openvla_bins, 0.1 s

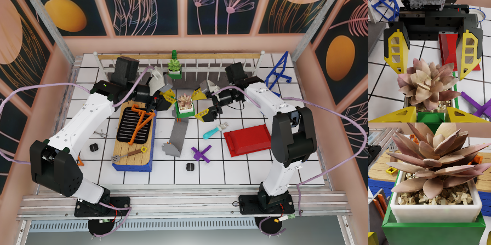R 44 -58 890, -94 29 19, -17 -85 49, 74. L -42 -82 822, 87 10 47, 17 85 -50, 16. Camera 945, 0 -48 -88

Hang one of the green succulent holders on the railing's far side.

129 125 127 130 128 128 204 122 126 125 130 125 123 0
